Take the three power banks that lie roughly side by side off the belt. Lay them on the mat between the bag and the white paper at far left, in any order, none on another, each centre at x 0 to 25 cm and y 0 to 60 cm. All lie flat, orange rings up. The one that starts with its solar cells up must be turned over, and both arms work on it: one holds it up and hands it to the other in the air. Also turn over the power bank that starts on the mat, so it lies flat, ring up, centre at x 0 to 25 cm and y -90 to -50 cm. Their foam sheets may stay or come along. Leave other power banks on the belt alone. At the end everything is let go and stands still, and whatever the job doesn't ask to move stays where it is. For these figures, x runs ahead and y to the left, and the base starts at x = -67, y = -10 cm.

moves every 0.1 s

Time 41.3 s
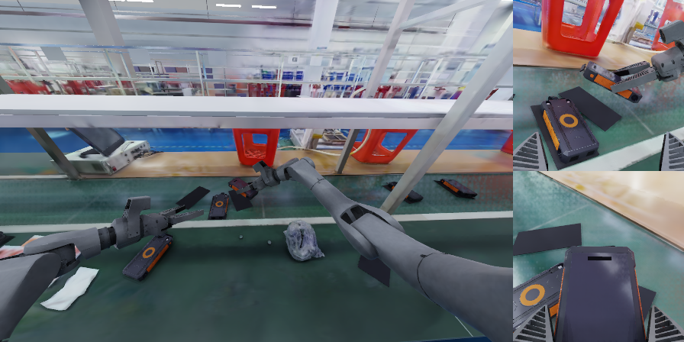C533 R484632409430561537556516581099e563582298 L439616357559536572580463453120e405586214 E500533

R516457488488505528490 L546471535500500467500
R518460487487505531490 L547471535500500466500
R517460487486505533490 L547472535500500466500
R518461488486506533490 L546472535500500466500
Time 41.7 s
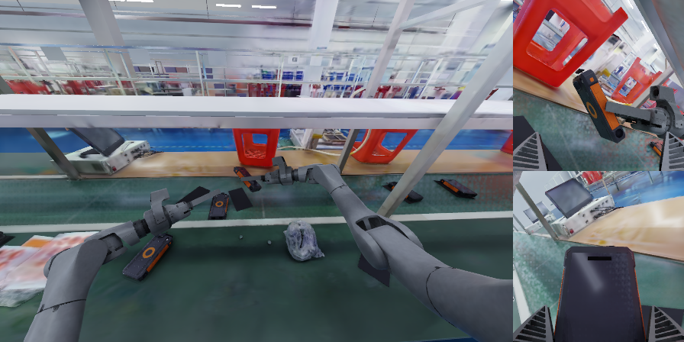C533 R490615406413535534548549573099e568584295 L456607369569510572558434453120e415597227 E500533

R517460487486506533490 L546472535500501466500
R514461485486505533490 L547473535500501467500
R514461485486504533490 L547472535500500467500
R512465487488503529490 L541473531500500471500
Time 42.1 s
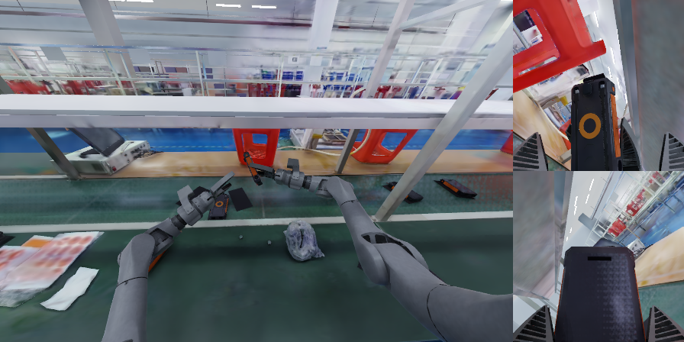C533 R498594401408495539519580556098e567589289 L477595384566475571518414453120e434605242 E500533

R511469488489503525490 L537477527500500475500
R507478491492502517490 L525483520500500483500
R503487493495501511490 L517488513500500489500
R502494496497501506490 L506493506501500495500
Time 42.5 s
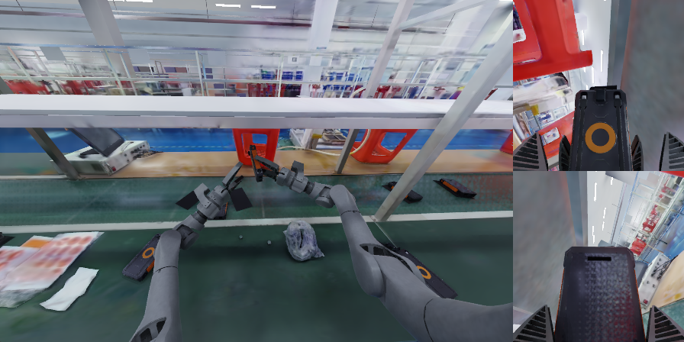C533 R501586399412479543503588548098e564592286 L487590391559462571500412453120e444606249 E500533

R500498497 L502498502e497500501
hold
L498501499
R502499500 L499502499
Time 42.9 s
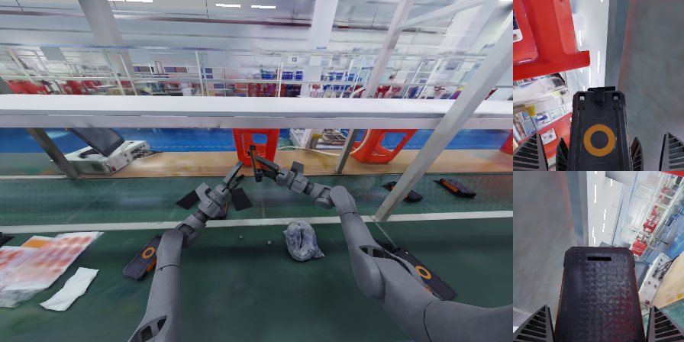C533 R501586398412479543502588547098e563592285 L487589391559461571499412452120e443605250 E500533

R502499500 L499502499
hold
hold
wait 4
L503497504
